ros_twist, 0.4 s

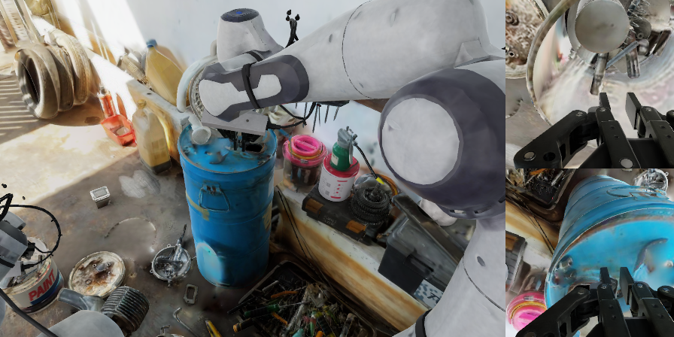R 584 0 602, 15 -1 -99, 22 98 2, 16. L 552 697 173, 36 6 -93, -18 98 0, 23. Camera -110 5 1150, 74 -4 -67, -3 -100 2

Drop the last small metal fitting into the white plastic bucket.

right_twist: {linear: {x: 0.001, y: 0.001, z: -0.001}, angular: {x: 0.00, y: 0.00, z: 0.00}}
right_gripper: {position: 0.000}
left_twist: {linear: {x: 0.000, y: 0.000, z: 0.000}, angular: {x: 0.00, y: 0.00, z: 0.00}}
left_gripper: {position: 0.022}
